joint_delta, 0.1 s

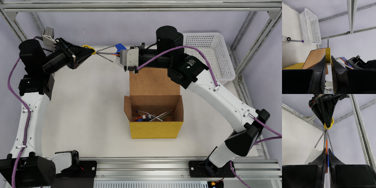R joints 45 91 101 -19 -32 -56, 297 81 443, 22 97 -14, 64 -4 76, 3. L joints 5 67 71 -11 45 -66, 341 193 414, 77 -63 -10, -14 -31 94, 8. Camera -167 1 954, 51 1 -86, 0 -100 -1

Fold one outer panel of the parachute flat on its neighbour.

R436503401678331528497 L512486459574528474492
